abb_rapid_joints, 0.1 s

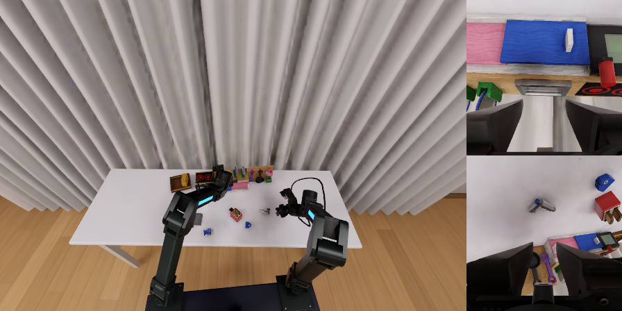R joints -22 93 44 -20 -35 -30, 330 -268 117, 48 44 -76, -34 89 30, 28. L joints -31 128 84 2 -24 -22, 528 26 125, 78 1 -63, -3 100 -3, 49. Camera -112 -5 1016, 68 -4 -73, -6 -100 0
T_ROB_R: MoveAbsJ [-22.2,92.6,43.5,-20.1,-35.0,-29.5], vmax, fine, tool0;
T_ROB_R: g_MoveTo 27.6;
T_ROB_L: MoveAbsJ [-30.7,128.1,84.4,1.5,-23.9,-22.0], vmax, fine, tool0;
T_ROB_L: g_MoveTo 49.0;

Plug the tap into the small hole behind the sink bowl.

T_ROB_R: MoveAbsJ [-17.5,97.5,49.2,-26.1,-29.4,-35.8], vmax, fine, tool0;
T_ROB_R: g_MoveTo 27.1;
T_ROB_L: MoveAbsJ [-30.3,121.8,73.6,10.1,-19.4,-24.6], vmax, fine, tool0;
T_ROB_L: g_MoveTo 30.6;
